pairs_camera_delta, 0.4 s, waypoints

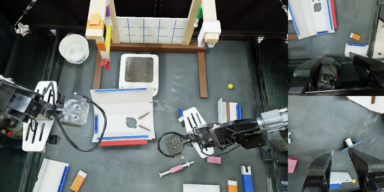R 152 115 778, -18 8 98, -37 -93 1, 33. L -211 73 567, 15 37 92, -5 93 -37, 57. Camera 836, 0 -36 -93

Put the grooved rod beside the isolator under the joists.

R: position x=-15 y=+102 z=-27 rotation rx=-13.9 ry=+9.7 rz=-1.5 grip=+1 | L: rotation rx=+0.0 ry=+0.0 rz=-0.1 grip=+1
